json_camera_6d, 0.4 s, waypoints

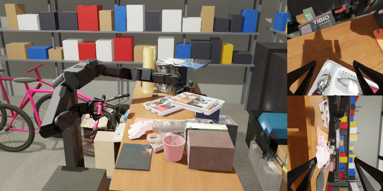R -258 80 1709, 97 -8 24, 1 -94 -34, 99. L 332 25 2024, 53 85 6, -41 31 -86, 99. Base. Camera 794, 0 -94 -34
{"right": {"position": [-0.258, 0.080, 1.709], "rotation": [-0.258, -0.331, 0.908, 0.006, -0.940, -0.341], "gripper": 0.099}, "left": {"position": [0.332, 0.025, 2.024], "rotation": [0.746, -0.430, -0.508, -0.407, 0.309, -0.859], "gripper": 0.099}, "base": [0.000, 0.000, 0.000]}

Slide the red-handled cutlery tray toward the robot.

{"right": {"position": [-0.259, 0.081, 1.710], "rotation": [-0.260, -0.329, 0.908, 0.004, -0.940, -0.340], "gripper": 0.099}, "left": {"position": [0.335, 0.028, 2.026], "rotation": [0.746, -0.430, -0.508, -0.407, 0.309, -0.859], "gripper": 0.099}, "base": [0.000, 0.000, 0.001]}
